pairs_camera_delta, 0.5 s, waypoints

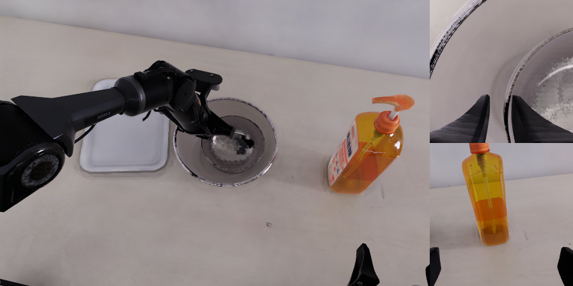R 270 177 527, 19 -65 73, 96 26 -2, 102. L -24 -24 780, 22 32 92, 89 32 -32, 21. Camera 730, 0 -50 -87

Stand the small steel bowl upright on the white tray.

L: rotation rx=+0.0 ry=+0.0 rz=-0.5 grip=-21
